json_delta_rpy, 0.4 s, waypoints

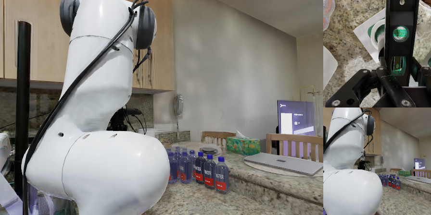R 269 526 266, 0 1 -100, -89 -45 -1, 40. Camera -79 -286 417, 62 79 3, 79 -62 -3

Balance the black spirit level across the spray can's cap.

{"arm": {"position": {"x": 1.8, "y": -1.1, "z": -0.2}, "rotation": {"roll": 0.1, "pitch": 0.0, "yaw": -0.1}, "grip": 0.00}}
